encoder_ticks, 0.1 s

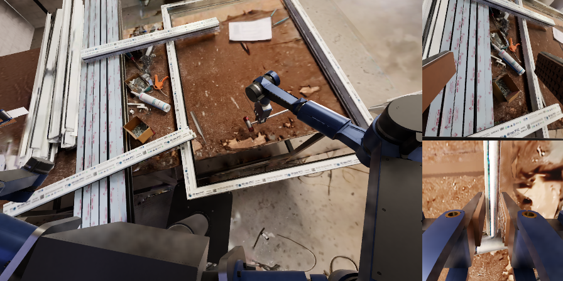R joints -8 61 -61 -86 -71 -70, 577 -310 75, 4 -5 -100, -91 -42 -2, 13. L joints -95 -71 -146 104 -129 150, 314 523 447, 78 0 -62, 29 -89 36, 75. Camera 142 -175 874, 34 12 -93, 14 -99 -7
1957,2743,1356,1072,1238,1249,13,969,1242,388,3230,578,3757,75

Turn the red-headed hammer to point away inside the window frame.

1957,2716,1333,1072,1277,1465,0,969,1242,388,3230,578,3757,75
